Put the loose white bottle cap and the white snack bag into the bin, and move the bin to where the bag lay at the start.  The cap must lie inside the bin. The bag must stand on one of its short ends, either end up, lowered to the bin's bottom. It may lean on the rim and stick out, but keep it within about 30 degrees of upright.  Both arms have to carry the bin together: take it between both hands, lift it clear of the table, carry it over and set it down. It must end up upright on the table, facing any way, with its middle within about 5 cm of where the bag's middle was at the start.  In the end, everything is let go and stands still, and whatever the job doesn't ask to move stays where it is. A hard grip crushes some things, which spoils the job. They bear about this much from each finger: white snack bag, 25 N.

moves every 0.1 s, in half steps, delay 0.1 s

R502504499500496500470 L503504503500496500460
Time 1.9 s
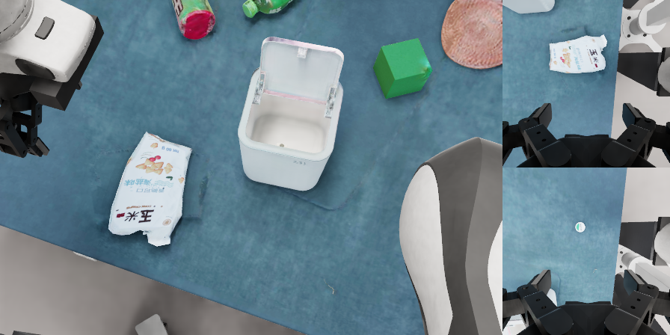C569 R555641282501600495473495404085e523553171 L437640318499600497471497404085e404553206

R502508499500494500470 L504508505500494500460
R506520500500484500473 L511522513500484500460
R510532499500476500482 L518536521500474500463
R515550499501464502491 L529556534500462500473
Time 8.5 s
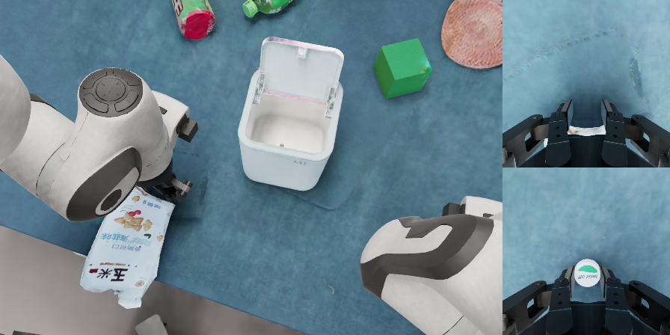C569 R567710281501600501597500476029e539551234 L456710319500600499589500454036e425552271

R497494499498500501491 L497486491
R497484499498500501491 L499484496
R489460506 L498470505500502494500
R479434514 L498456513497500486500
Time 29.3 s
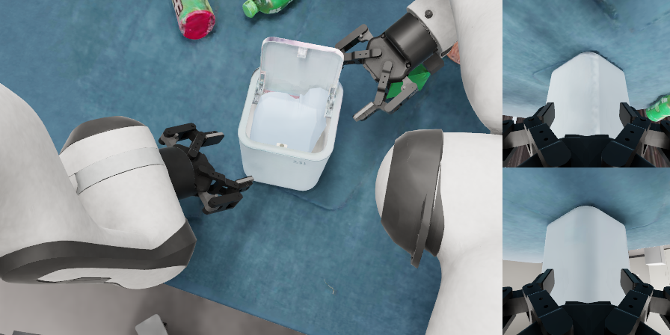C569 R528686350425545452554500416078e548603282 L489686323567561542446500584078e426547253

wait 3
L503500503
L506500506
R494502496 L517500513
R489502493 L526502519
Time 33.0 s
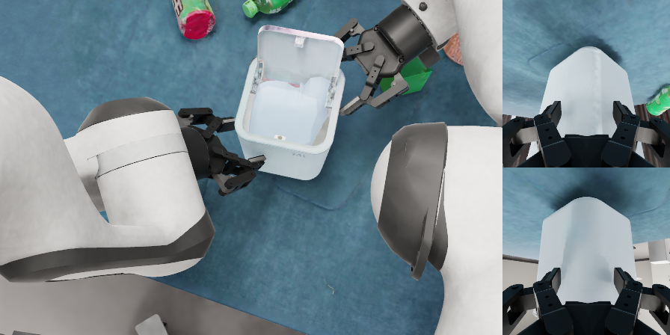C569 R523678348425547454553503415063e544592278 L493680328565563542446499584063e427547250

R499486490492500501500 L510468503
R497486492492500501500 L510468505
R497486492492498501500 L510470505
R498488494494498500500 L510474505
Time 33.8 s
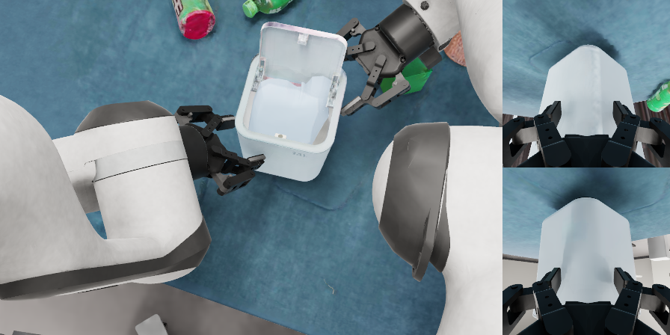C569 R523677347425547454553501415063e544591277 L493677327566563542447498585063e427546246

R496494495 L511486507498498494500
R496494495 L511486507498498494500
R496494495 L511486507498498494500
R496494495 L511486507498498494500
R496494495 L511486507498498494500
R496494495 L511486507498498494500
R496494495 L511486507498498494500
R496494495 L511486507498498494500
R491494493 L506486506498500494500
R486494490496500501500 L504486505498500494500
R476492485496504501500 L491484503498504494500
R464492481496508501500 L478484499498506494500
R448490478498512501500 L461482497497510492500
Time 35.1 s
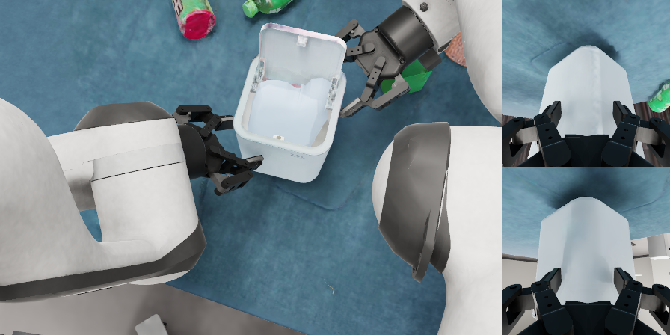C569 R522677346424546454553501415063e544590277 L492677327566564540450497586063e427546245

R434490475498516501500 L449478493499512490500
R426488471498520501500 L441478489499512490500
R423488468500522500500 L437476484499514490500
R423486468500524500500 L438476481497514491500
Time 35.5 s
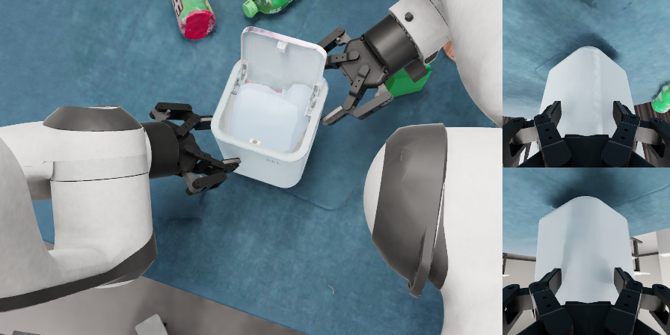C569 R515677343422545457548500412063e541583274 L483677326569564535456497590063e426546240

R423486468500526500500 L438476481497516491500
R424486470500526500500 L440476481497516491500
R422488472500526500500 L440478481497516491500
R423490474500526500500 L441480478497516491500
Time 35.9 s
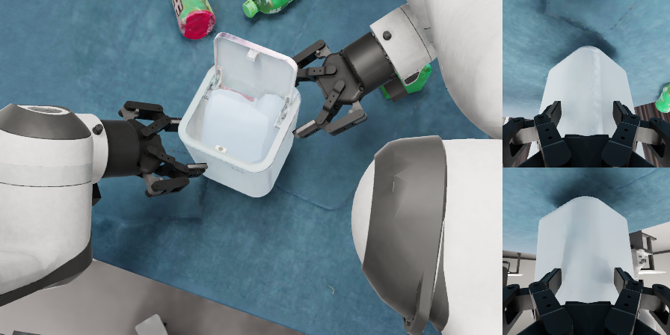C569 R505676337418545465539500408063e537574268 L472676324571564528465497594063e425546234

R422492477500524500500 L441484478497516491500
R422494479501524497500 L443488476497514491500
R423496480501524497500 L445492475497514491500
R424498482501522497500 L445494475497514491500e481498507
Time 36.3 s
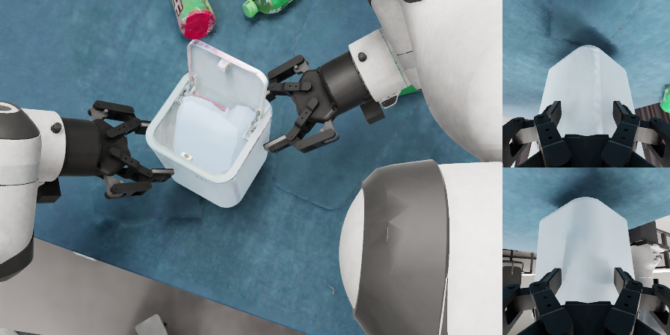C569 R495676332415545473530499405063e533568261 L461675321573564522473498596063e424546232

R424498484502522499500 L446498474497514491500
R424498484502522499500 L447500476499516490500
R425500486502522499500 L447502476499516490500
R428500487502520499500 L449508476497516491500
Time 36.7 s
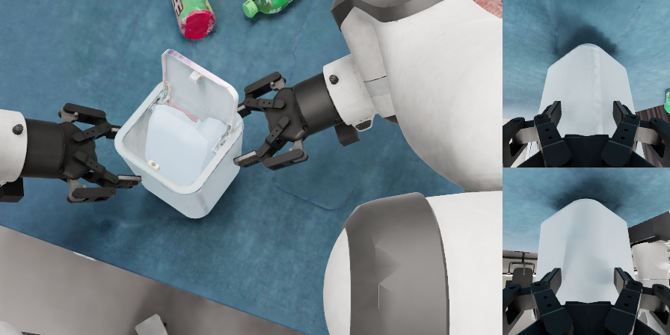C569 R485677327413545480522499403063e530563256 L450675319574565517480498598063e421546233

R430500489502520499500 L452512477496514489500
R437504495504516499500 L459518480496512489500
R442508499504516499500 L464522483496512489500
R453514506506512500500 L476528485496510489500
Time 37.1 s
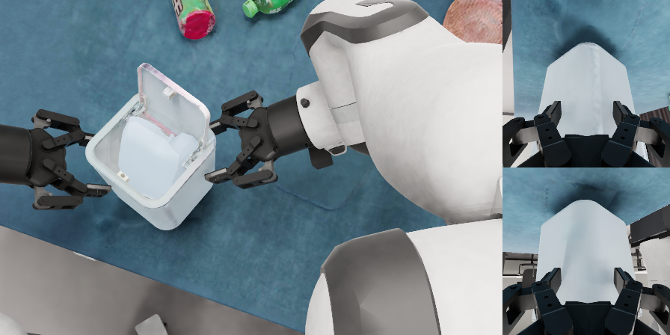C569 R475679322412545485515497401063e528560252 L440677316575565512486497599063e420545235

R460520512506508500500 L483534489495506487500
R470522517507506502500 L495536491493504487500
R474524522507504502500 L499536492493504487500
R480524526507504502500 L505532496494502489500
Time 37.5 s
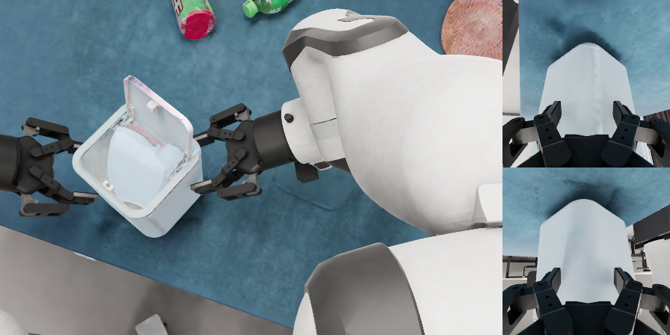C569 R471682319412546488512497401063e526560252 L436681315576564510489497599063e416545242

R480526528507502502500 L506530498495502491500
R481522530507502502500 L508524497495500493500
R482518532507502502500 L508520499497500492500
R488512532507502502515 L502514499497500492515
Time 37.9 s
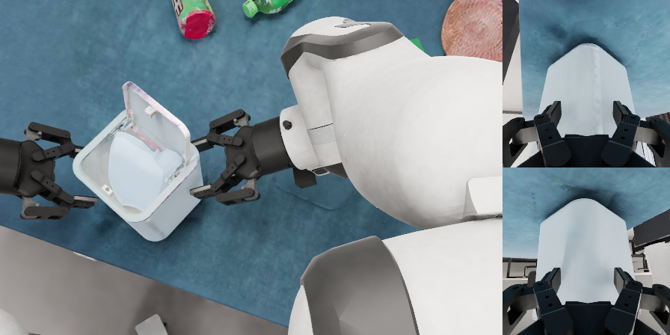C569 R471685319412546488512497401063e526561253 L435684314577564509490498599063e414545247

R494508532507502502515 L498510501497498492515
R511504532507502502513 L484508503497498492513
R533504533506504500500 L468510501495498493500
R559496536506506500500 L449502493495498493500
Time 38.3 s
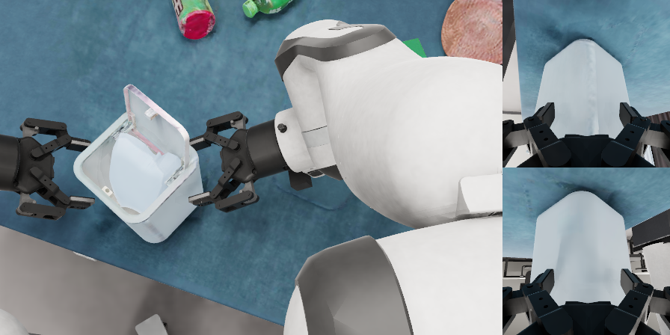C569 R469685317412545487513497401078e525561253 L434684316577564509490498599078e413545248

R581486537506506500500 L433496490495500493500
R588476539506504500500 L431488484495500493500
R584468540507504502500 L439486483494500494500
R571466539506504500500 L453486481493500492500
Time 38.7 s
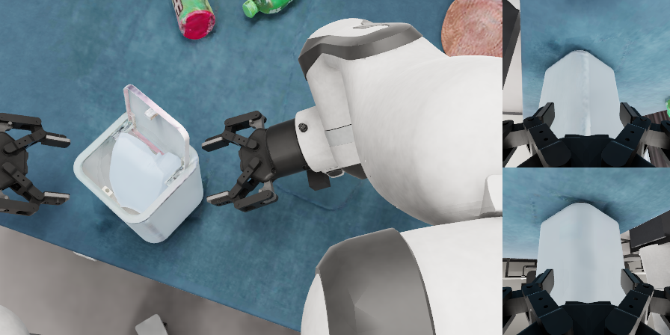C569 R477684318412545487513497401078e528561253 L425682317577563510490497599079e411545248

R558470537506504500500 L465488480493500492500
R548476534506504498500 L474490480492498494500
R541482532504504499500 L480492479492498494500
R545482533 L477490478492498494500
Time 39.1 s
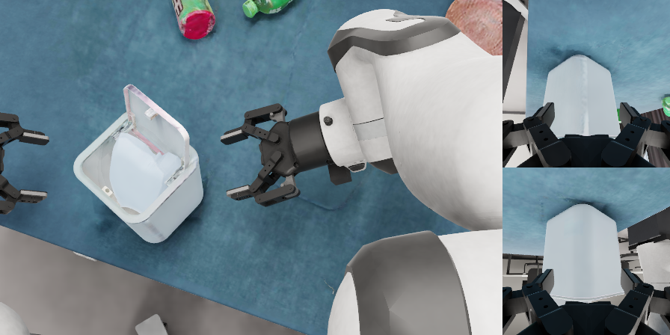C569 R484681319411544488513498401078e530559251 L419679317577563510490496599079e410545248

R551478535 L473484478492498494500
R547482536503504497500 L479488478492498494500
R539486537503504497500 L489492481492498496500
R528490537503504497500 L497498480492498496500
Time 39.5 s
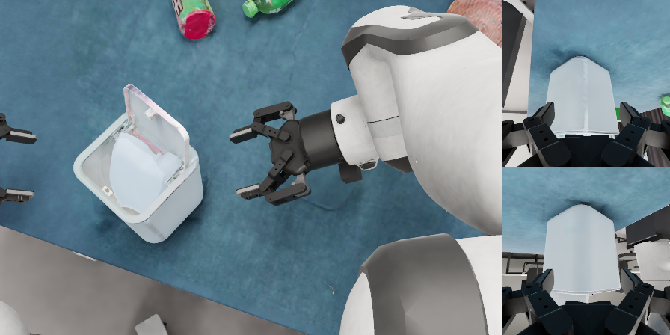C569 R487679318411544488513499401078e531558250 L415677316577563510490497599079e410545247

R523492534 L503502480492498494500
R521494535 L503502480492498494500
R521494535 L503504480492498494500
R520496533 L502504482494498496500
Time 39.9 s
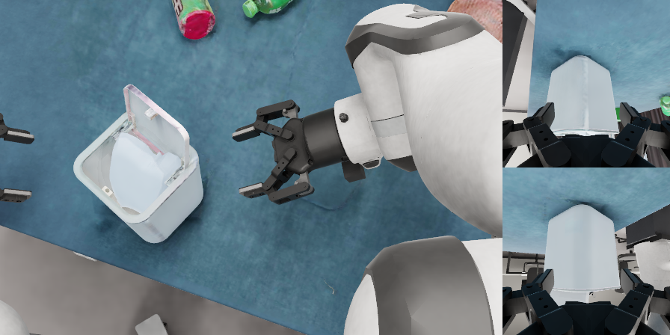C569 R488678319411545488513499401078e532558250 L415676316578562509490498600079e410545247

R516498528 L502506487
R509502518 L502506489
R501506510 L502504493
R497510503 L501504497
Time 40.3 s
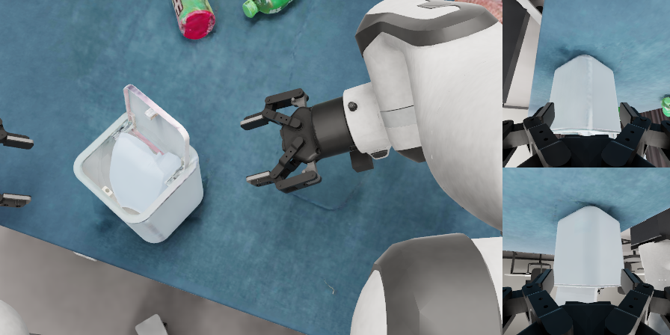C569 R491676323412546490511500401078e533558250 L415677314579561508489500599079e409545246

R497510499
R497510499
R496508499
R496504501
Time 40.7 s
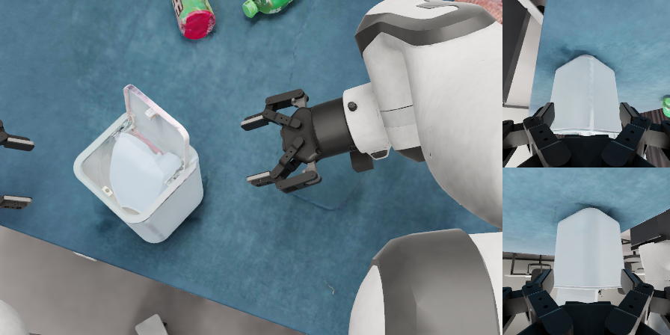C569 R491677323412546490511500401078e532559250 L415677314579561508489500599079e409545246

hold
R496498501
hold
hold
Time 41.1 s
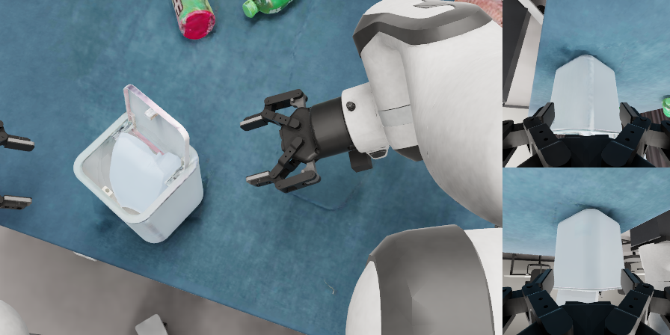C569 R490678323412546490511500401078e532559251 L415677314579561508489500599079e409545246

hold
hold
hold
hold
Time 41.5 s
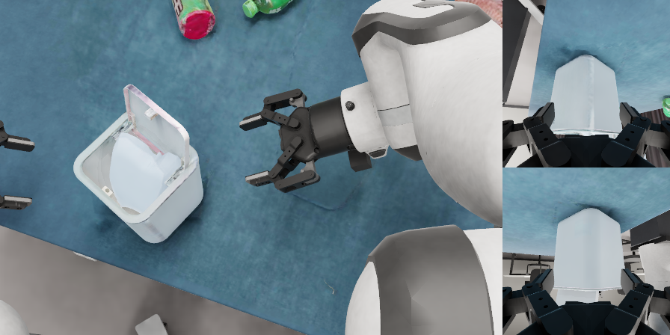C569 R490678323412546490511500401078e532559251 L415677313579561508489501599079e409545247

hold
hold
hold
hold
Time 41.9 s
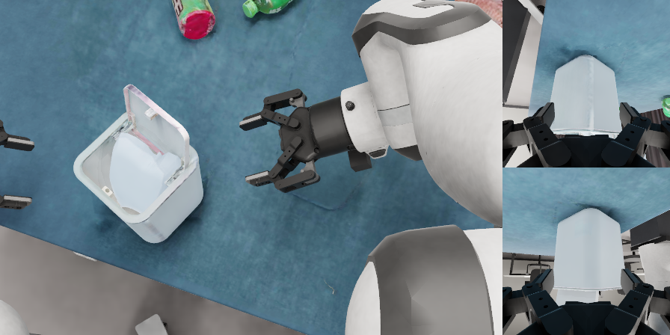C569 R490678323412546490511500401078e532559251 L415677314579561508489500599079e409545247

hold
hold
hold
hold
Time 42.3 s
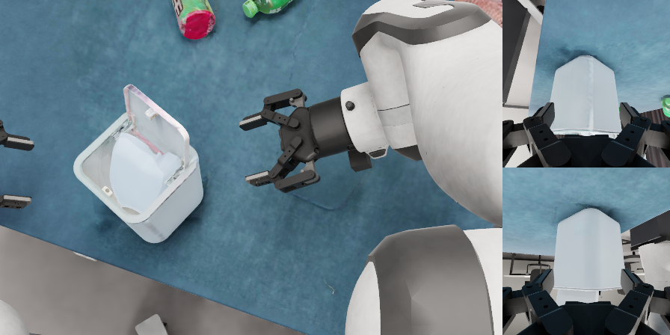C569 R490678323412546490511500401078e532559251 L415677314579561508489500599079e409545247

done
